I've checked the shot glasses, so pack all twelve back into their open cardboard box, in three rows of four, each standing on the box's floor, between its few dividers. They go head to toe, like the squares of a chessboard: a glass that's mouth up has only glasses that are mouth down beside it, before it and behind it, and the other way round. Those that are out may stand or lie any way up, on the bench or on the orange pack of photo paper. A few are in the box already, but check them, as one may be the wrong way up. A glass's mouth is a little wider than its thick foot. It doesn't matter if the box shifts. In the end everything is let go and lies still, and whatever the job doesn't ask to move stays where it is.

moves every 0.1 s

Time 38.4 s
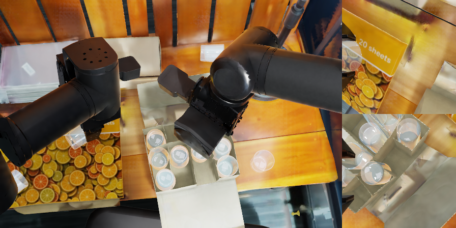C573 R521718307501600499557501582057e576615283 L449728310491591460552471420045e431639271

R526494487500470500515 L501500501500500500488
R528495487500470500510 L501500501500500500488
R527496487500470500511 L501489501
R528496486501470500506 L501478501
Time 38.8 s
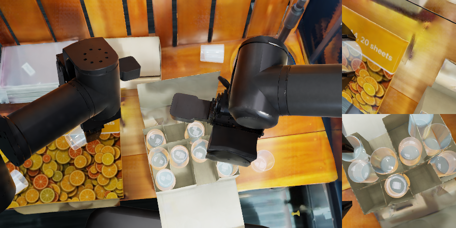C573 R531717302500600499517501599071e584606283 L449726309491591460553470421045e429638271

R528496486501470500500 L505470503504501495490
R530496485500470499500 L510469504507501491490e467487497
R530496486500471499500 L522474503512501483490e464498484
R530497486500471499500 L533478503515502477490
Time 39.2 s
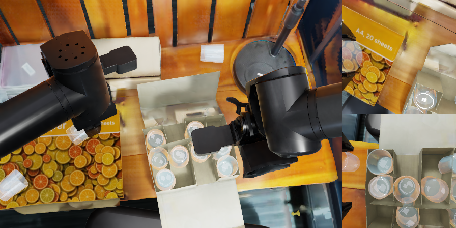C573 R541716297499600500474500597073e591597282 L454715310506596471547472416045e417636267

R529497488500475499500 L539485498516501474490
R527497488499480499500e515483494 L541488499516501474490
R522498491500489500500e515489493 L541490498516501474490
R518498491500496500500 L539490499516500474490
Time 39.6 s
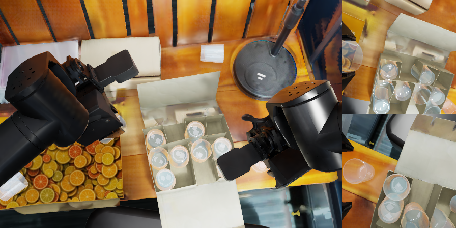C573 R551715293500600500452500588073e596590280 L471711310540591493535477409045e409646249

R510498495 L537491498516500474490
R503499499 L536491499516500475490
L537491498516500475490
L537491498516500474490
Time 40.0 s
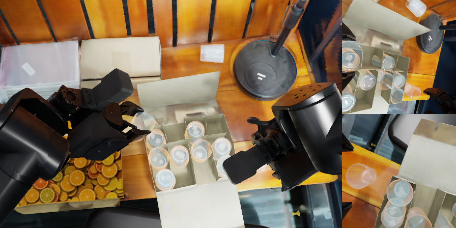C573 R552715292500600500451500587073e597589279 L487707309570570511527488405045e409654231

L534493498515500475490
L532496498514500476490
L530500498511499481490
L528504498508499486490e525513488
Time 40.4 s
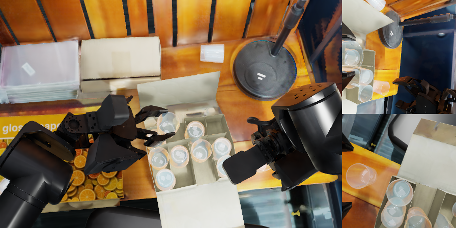C573 R552715292500600500451500587073e597589279 L500705308588542522525499403045e415660221

L517509499504500492490
L506516500
L500512501
L502503501
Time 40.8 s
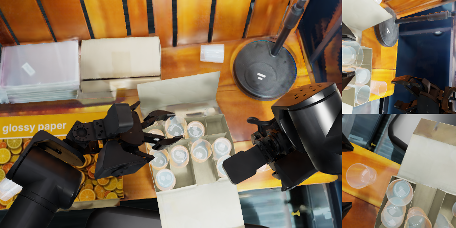C573 R552715292500600500451500587073e597589279 L503709308590538523525499403045e420662220

L501498502
L501498502
L501499502
L501499502
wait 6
R502509500 L498501498500500498490
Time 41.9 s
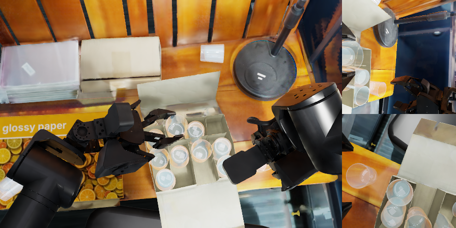C573 R552715292500600500451500587073e597589279 L504709308590538523525499403045e421662220

R503518501 L497502497499500496490
R504529499 L496509497498499498490
R504535498 L498515499
R503529497 L499518500
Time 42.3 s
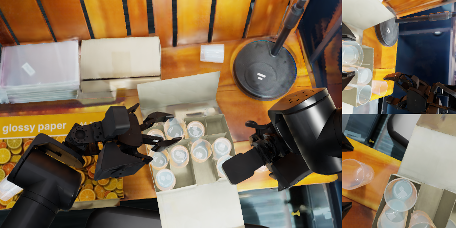C573 R553725293500600500451500587073e595597280 L503713307591535523525498403045e422662220

R502521497 L500519500
R500510498499500500460 L499518500
R500504499499500500460 L499517500
R500501500500500500470 L499513501
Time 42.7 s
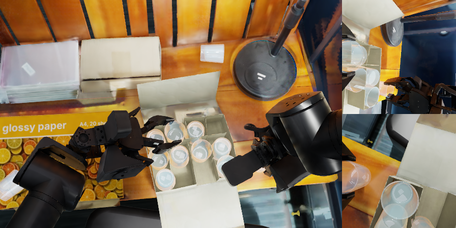C573 R553729292499600499451500587045e594600280 L503719307591535523525498403045e424663222

R500501500500500500489 L499510500
R500501499500500500489 L499506500500500500514
R500502499500500499489 L499503500500500500514
R500490499 L500501500500500500511
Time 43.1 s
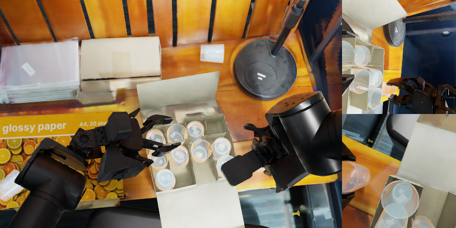C573 R553729292500600500451500587045e594599280 L503721308591535523525498403055e425663223

R501478499 L500500500
R496468503 L498490499
R493465508 L497480499
R480465516 L481480496498500502500
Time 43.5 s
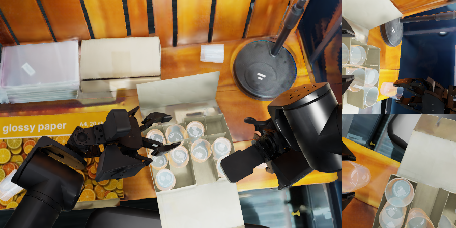C573 R551717293501600499451501587045e595592281 L501716307591536522525497403057e422662221

R471467524 L466486491497499505500
R459468532 L450495488491498514506
R454468537 L446498485486499520506
R456474536 L444496486484499524509
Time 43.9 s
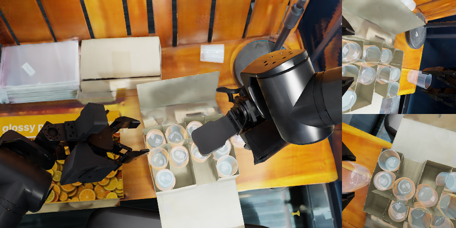C573 R538706303501600498451502587045e588586284 L484716303582554518528490404061e410657217

R461481531 L444497485483499525506
R475501520 L443496485484499525509
R484517512 L442497486484499526506
R495524502 L443498485483499526500
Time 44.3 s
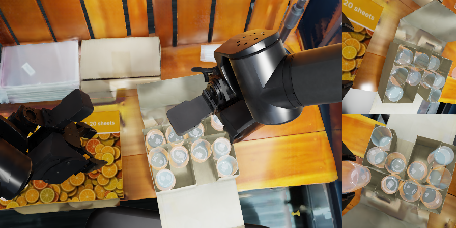C573 R527706313500600500451500587045e579589287 L457716295552585499538476411071e397646225

R498523499e498522500 L443498486483499526500
R501514498e503516499 L442500485483499526500
R501506497 L441501485482499527500
L441501485482499526500
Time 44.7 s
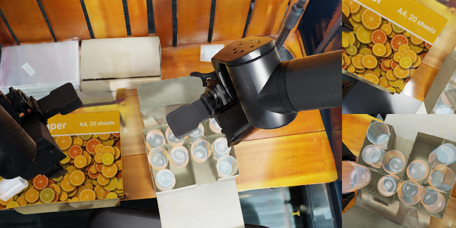C573 R527710313500600500451500587045e579594287 L436715290522595479548470417072e392638237

L442501486483499525500
L447501487487499520500
L453501488491499515500
L464501490495499508500
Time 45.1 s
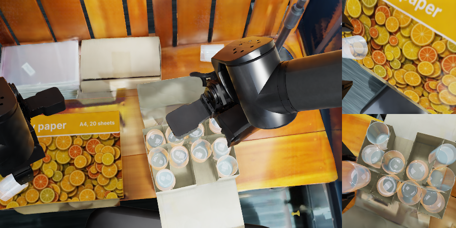C573 R527710313500600500451500587045e579594286 L414716285495592461557470424072e391630247

L473501493498499504500
Re505505499 L486500496
Re505505499 L495501497
R498501498 L499501498
